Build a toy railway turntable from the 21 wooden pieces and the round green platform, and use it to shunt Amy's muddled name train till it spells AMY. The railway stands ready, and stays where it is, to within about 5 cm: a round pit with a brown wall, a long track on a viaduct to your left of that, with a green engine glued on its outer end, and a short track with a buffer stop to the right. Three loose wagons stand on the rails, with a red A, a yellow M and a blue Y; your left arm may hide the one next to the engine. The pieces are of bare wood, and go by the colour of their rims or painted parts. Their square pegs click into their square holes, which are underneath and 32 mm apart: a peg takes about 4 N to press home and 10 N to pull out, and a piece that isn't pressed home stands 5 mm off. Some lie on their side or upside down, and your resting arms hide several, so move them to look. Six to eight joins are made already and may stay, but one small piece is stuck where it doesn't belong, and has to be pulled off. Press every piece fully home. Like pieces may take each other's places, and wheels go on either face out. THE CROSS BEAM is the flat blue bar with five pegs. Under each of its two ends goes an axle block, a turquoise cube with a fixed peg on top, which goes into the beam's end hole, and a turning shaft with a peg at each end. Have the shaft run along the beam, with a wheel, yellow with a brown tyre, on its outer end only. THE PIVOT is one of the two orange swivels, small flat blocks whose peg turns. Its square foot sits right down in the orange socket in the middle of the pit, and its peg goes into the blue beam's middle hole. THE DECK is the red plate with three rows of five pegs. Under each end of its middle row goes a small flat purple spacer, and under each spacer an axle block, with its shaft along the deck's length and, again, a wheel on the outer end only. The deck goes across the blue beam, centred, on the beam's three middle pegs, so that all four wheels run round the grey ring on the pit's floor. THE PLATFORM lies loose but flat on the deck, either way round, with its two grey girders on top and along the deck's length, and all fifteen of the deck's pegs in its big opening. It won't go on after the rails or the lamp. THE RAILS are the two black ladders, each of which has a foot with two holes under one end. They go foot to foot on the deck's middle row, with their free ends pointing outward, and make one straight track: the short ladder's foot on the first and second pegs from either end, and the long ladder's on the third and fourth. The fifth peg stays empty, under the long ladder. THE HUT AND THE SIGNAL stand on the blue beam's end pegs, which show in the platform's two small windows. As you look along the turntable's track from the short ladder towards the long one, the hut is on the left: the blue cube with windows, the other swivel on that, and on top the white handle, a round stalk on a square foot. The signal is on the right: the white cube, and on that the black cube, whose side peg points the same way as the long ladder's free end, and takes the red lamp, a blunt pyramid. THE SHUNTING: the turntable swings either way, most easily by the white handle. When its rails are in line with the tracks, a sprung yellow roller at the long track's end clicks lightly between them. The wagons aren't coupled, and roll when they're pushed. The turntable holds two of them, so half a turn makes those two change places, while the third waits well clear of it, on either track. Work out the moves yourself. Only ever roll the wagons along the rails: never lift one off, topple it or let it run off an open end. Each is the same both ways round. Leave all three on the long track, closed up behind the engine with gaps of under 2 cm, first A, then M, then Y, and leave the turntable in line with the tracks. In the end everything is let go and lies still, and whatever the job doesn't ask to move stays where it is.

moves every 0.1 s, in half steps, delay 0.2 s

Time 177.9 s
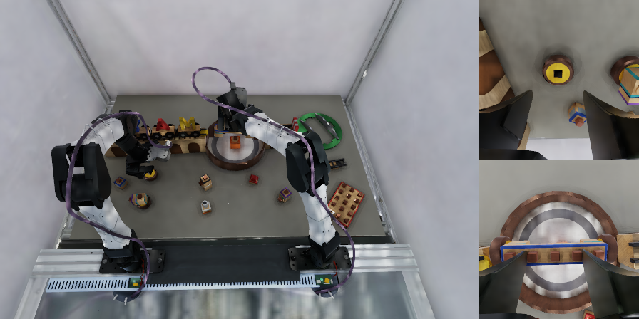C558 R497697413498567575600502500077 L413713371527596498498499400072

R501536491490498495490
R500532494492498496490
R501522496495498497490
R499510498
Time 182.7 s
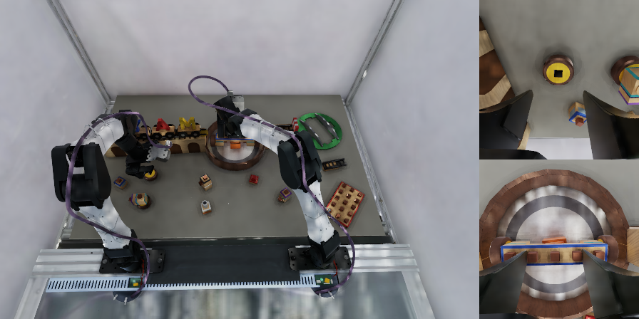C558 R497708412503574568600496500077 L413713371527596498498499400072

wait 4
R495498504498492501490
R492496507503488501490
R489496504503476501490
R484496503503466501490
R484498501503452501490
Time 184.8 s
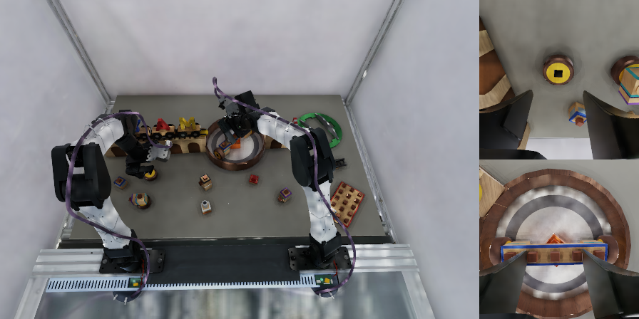C558 R495707410450574545563496577077 L413713371527596498498499400072

R500512466495424497490
R502514466496432499490
R503512468496436499490
R502512474496446499490
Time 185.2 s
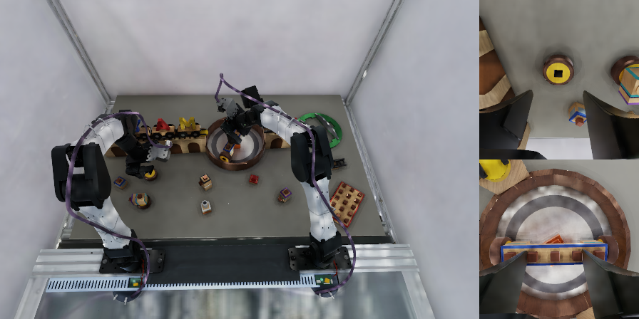C558 R495708410439574527536496593077 L413713371527596498498499400072

R504510478496454499490
R503508484496466501490
R501508491498476501490
R501508491497484503490
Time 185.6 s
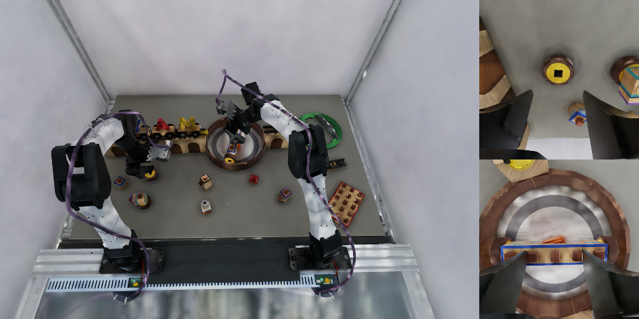C558 R494708409435575515517496598077 L413713371527596498498499400072

R501508491497488503490
R501508491497490503490
R502508493497492503490
R502508493497494503490
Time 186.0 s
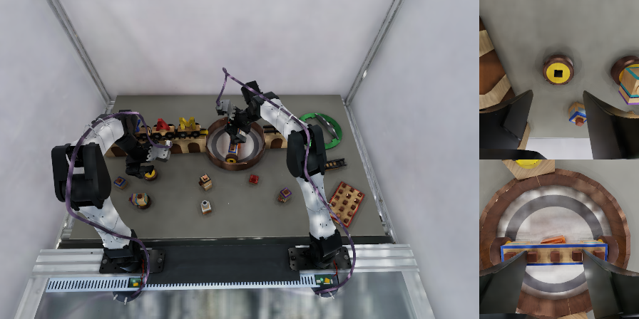C558 R494708409435575512513496599077 L413713371527596498498499400072

R502508493497494503490
R502508493497494503490
R500508494
R500506494
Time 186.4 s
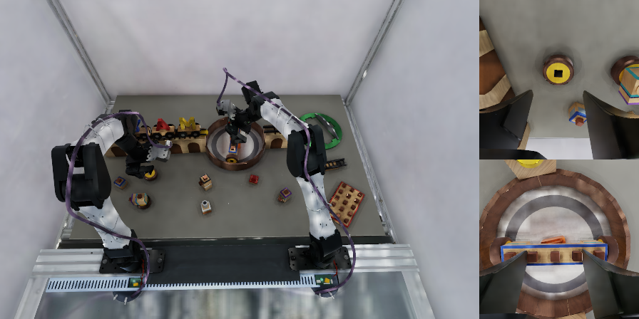C558 R494708409433574511511496599077 L413713371527596498498499400072

R500506494
R501506496
R501506496
R501506496
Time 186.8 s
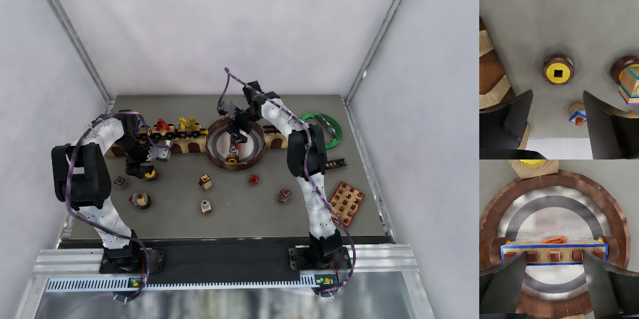C558 R495708409432573510510496599077 L413713371527596498498499400072

R503506495
R503506497
R503506497
R503506497
R501506496
R501506497
R501504497499500498514
R500500500500500500508
R501500497498500501507
R503502495497498499500
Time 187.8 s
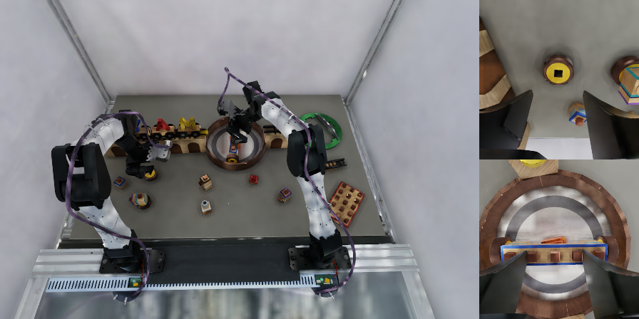C558 R495708409432573510510496599082 L413713371527596498498499400072

R520486492
R538470486497498497500
R554460477500496487500
R569450466502496480500
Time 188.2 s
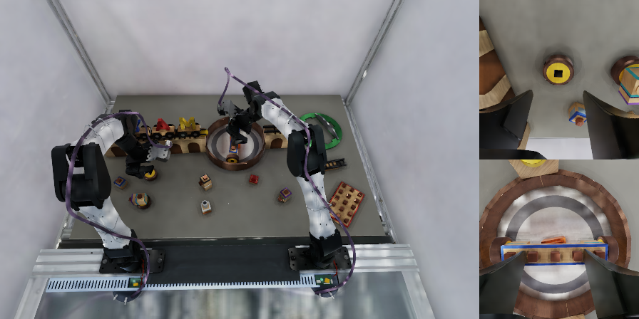C558 R495708409432573509509496600083 L413713371527596498498499400072

R579448419507488456500
R584444371510480438500
R578442333515470428485
R561438324522460428485
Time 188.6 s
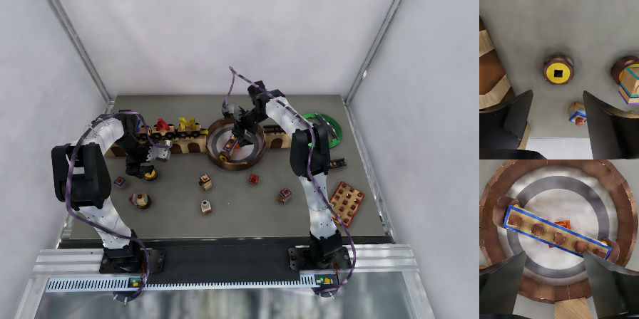C558 R506708402444583505506498600083 L413713371527596498498499400072

R560444343531454432477
R575454364536452432487
R593470381537452432485
R603480393540448433493
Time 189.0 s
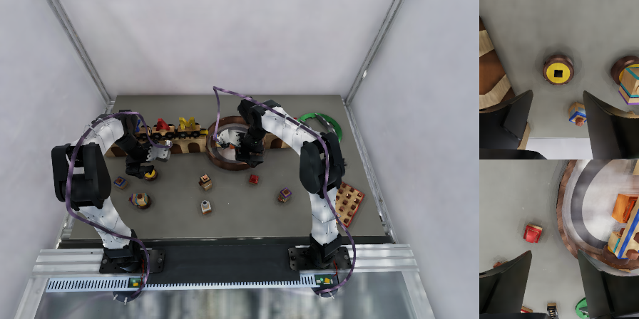C558 R513704371476597496481499598058 L413713371527596498498499400072

R611492405541446437495
R616502416540444441500
R597506443534454456500
R573506467532462469500
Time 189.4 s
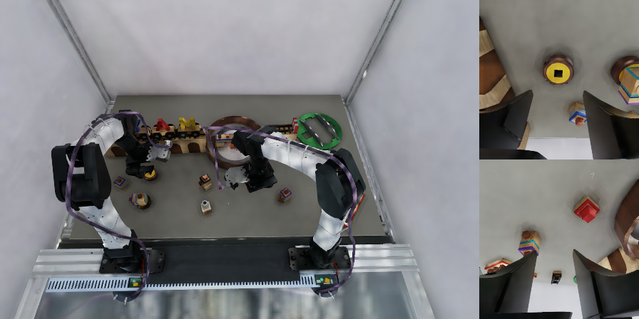C558 R529707349509600502454502589052 L413713371527596498498499400072

R535508499528476489500
R513514515523486501500
R503516522518492505500
R503518522516496505500
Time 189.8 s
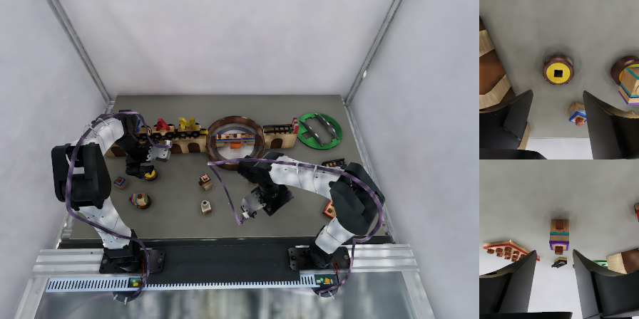C558 R540712342523597509442506581052 L413713371527596498498499400072

R503508522514498504500
R502500520514498504500
R498492521514498504500
R498492520514498504500
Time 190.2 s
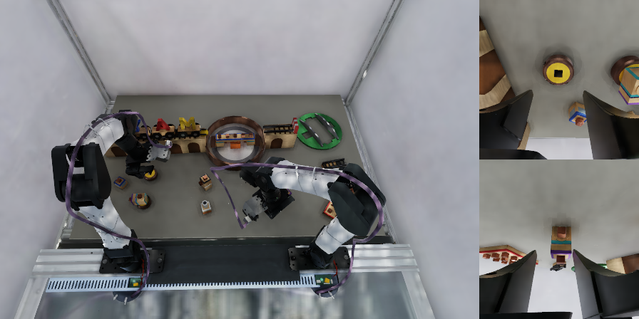C558 R541715342522597510441505581052 L413713371527596498498499400072

R499490517513498502500
R501490516511498503500
R500490515511498503500
R499490511509498503500
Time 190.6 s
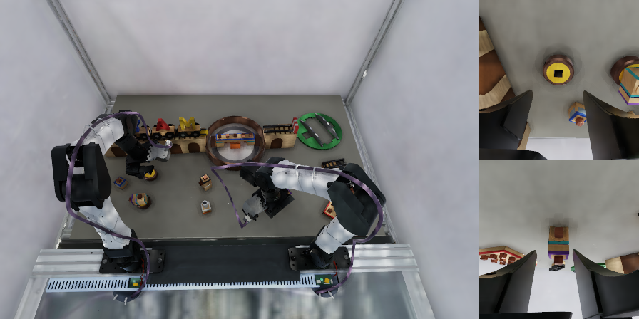C558 R540715343522597512441503580052 L413713371527596498498499400072

R498490507508498504500
R497494503
hold
hold
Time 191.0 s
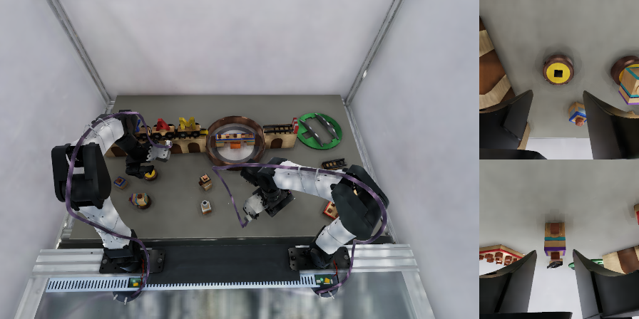C558 R540714345520596517440498580052 L413713371527596498498499400072

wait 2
R499512504 L502512506503500501500
R497522509501498502500 L504526511505502503500
R499532511 L505536511
R503538510 L508548506
R502540508 L513554500
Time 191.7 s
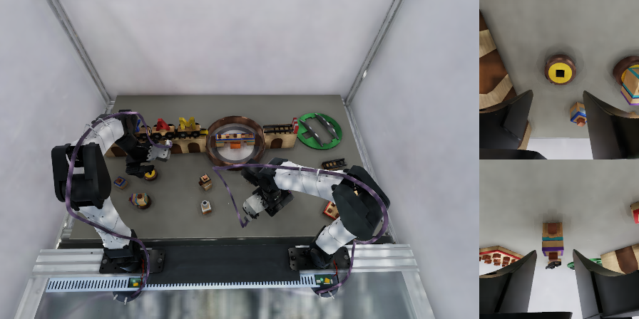C558 R540715345519597518439497579052 L413714373527596501498501400072

R502536508 L515554500
R498526507 L512548498
R500524508 L509546495
R500522506 L508546491492502502500
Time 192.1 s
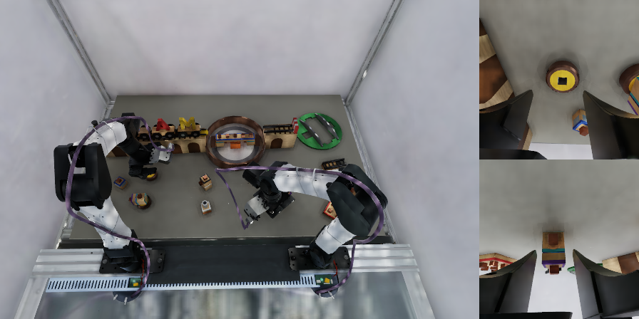C558 R542720346519597518439497579052 L414718373527596502498503400072

R504524505 L507546489492502502500
R505524503 L507540487490502503500
R505524503497500497500 L504534486492502502500
R504522501 L504528486492502502500
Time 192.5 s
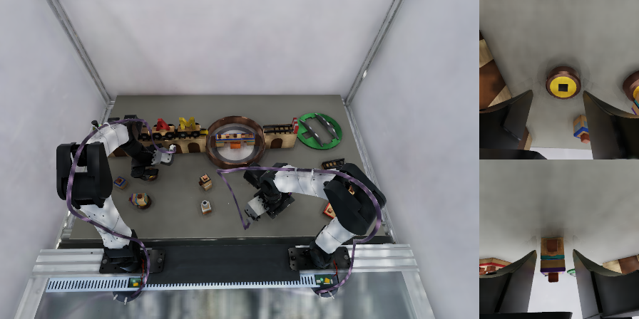C558 R542722346519597518439497579052 L415721373527596502498503400072

R504518499 L502528487492502502500
R505512496 L502528487492502502500
R504508499497502497493 L502528487492502502494
R502506499497502499493 L502528487492502502494
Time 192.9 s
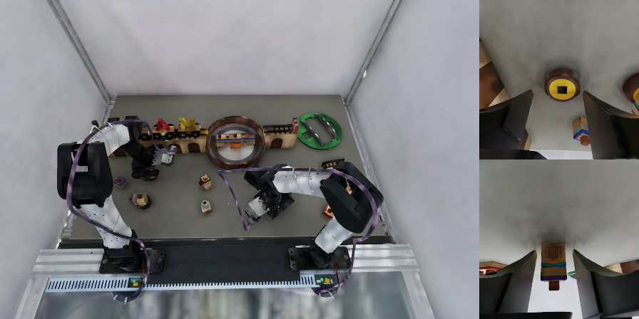C558 R543724346519597518439498579052 L415721373527596502498502400072

R502504499497502499495 L503524489492500502495
L500516494
L498504501
hold
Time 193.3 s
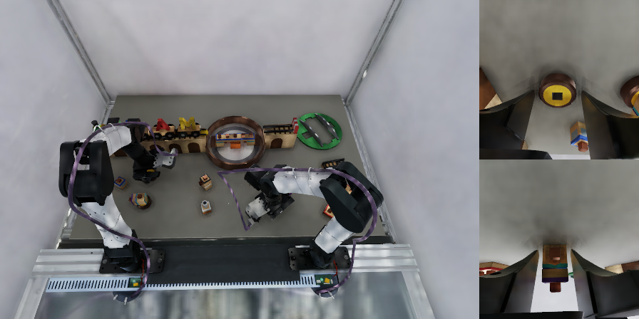C558 R543725346520596517439498579046 L416724371527596498497499400066

R498500501498500501494 L498498501500500500494
R499498503500500500494 L500498500500500500494
R497498503500500500473 L500498500500500500473
R496498501500500500476 L500498500500500500477
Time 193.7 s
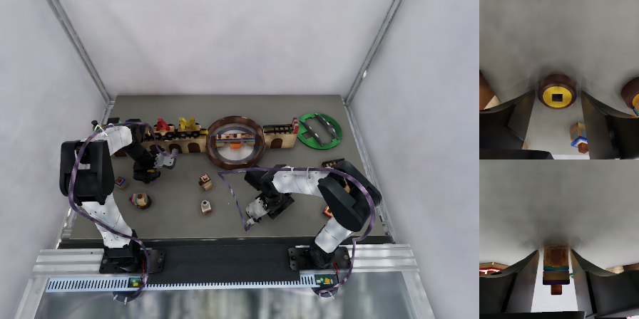C558 R543725346521596516439499579041 L416725371526596498497499400061

R496498501500500500465 L500498500500500500460
R496496501500500500469 L500498500500500500460
R496496501500500500469 L500498500500500500460
R497498503501500502469 L500498500500500500460
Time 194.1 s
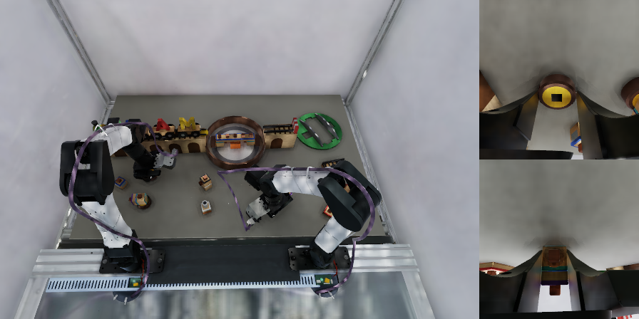C558 R543725346521596516439500579031 L416725371526596498497499400052

R499498503
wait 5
R501486496497500499490 L500486494497500499490
R506474492497500497490 L500472487496500499490
R505464488496504499490 L500460487
R502458487497508503490 L500448494
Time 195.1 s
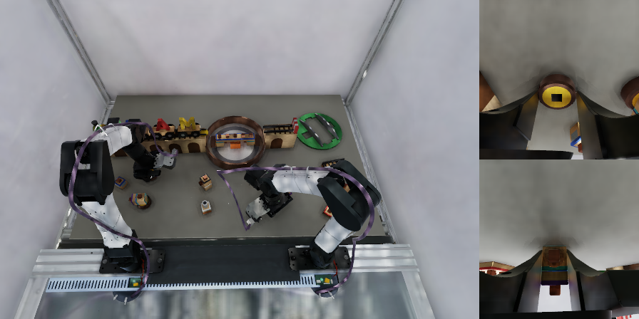C558 R543725346522596516439501579031 L416724371526596497497498400052

R491464471493536517490 L506434498501502497490
R480474456487564527490 L512424498503504497490
R467482441482592535490 L547398504511518495490
R460488431475608539490 L584376507516530491490
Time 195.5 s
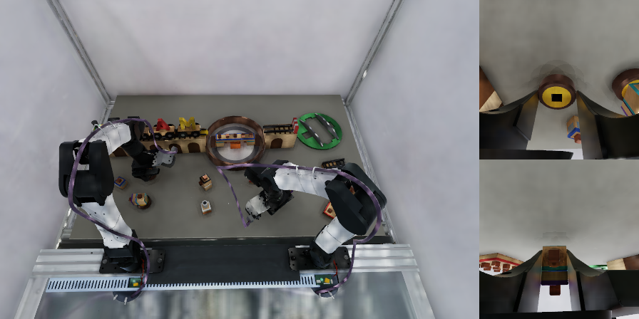C558 R542719345518598513447498585031 L416719370526596495497496400052

R452486427470616537490 L614360504523542487490
R447486424463618537490 L627354498526546482490
R439480425458620532490 L626358482525548480490
R433478425453618529490 L625362472523550478490
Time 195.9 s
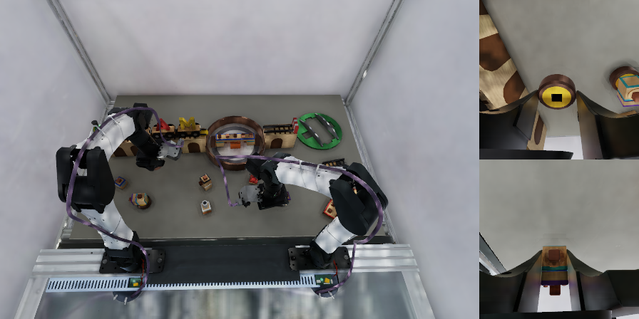C558 R537717338503600499493501600031 L429701373528596501481507402052

R427472428446618523490 L627366456524552476490
R422470432441616520490 L628368446525554473490
R418464439436614518490 L623372430525554473490
R416458446431612515490 L622372422527556471490
